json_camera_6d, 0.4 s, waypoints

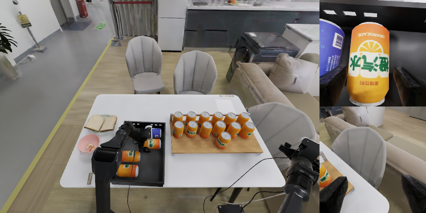R 617 201 660, 67 -11 73, 68 50 -54, 83. L -73 240 959, 49 56 67, 3 76 -65, 74. Camera 895, 1 -70 -71
{"right": {"position": [0.617, 0.201, 0.660], "rotation": [0.305, -0.859, -0.411, 0.678, 0.499, -0.540], "gripper": 0.083}, "left": {"position": [-0.073, 0.240, 0.959], "rotation": [0.873, -0.336, -0.355, 0.029, 0.761, -0.649], "gripper": 0.074}}

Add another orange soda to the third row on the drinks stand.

{"right": {"position": [0.617, 0.201, 0.660], "rotation": [0.307, -0.858, -0.412, 0.678, 0.501, -0.539], "gripper": 0.083}, "left": {"position": [-0.067, 0.244, 0.967], "rotation": [0.873, -0.334, -0.356, 0.020, 0.754, -0.657], "gripper": 0.073}}
